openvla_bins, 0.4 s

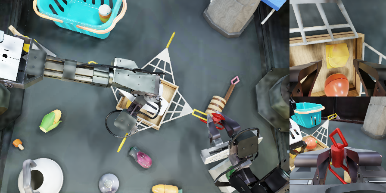R 185 60 725, -32 -81 49, 94 -31 11, 18. L -22 9 852, -20 17 96, -84 -54 -8, 59. Camera 848, 0 -29 -96

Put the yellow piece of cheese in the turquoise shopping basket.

128 128 128 128 128 128 0 125 131 141 128 127 130 252
